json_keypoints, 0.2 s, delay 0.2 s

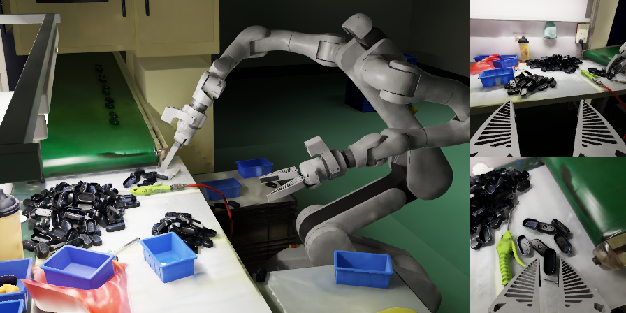R 658 -82 49, 51 5 -86, -12 -98 -13, 35. L 349 260 101, 94 0 -33, 0 -100 0, 119. Camera 603 1720 740, -10 -93 -34, -99 11 0
{"right": {"points": [596.4, -88.6, 151.6, 660.8, -55.3, 52.1, 654.4, -109.2, 45.0]}, "left": {"points": [235.2, 260.1, 140.5, 348.6, 190.8, 100.9, 348.5, 329.9, 101.4]}}

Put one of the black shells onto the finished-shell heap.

{"right": {"points": [609.2, -87.9, 130.6, 674.1, -53.5, 31.5, 668.0, -109.5, 24.3]}}
